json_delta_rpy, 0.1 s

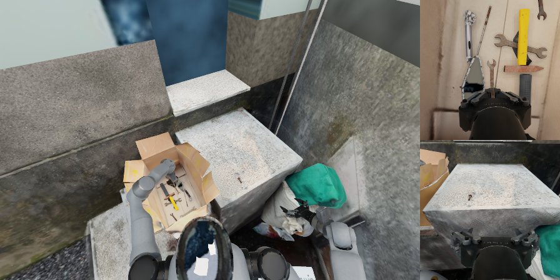R 296 -464 345, 75 29 -59, 37 -93 1, 102. L 616 256 20, -1 -1 -100, -54 84 0, 9. Camera -75 -17 1319, 67 -3 -74, -7 -100 -2

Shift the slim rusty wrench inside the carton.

{"left": {"position": {"x": -0.6, "y": 1.5, "z": 0.3}, "rotation": {"roll": 0.3, "pitch": 0.3, "yaw": 0.2}, "grip": 0.21}}
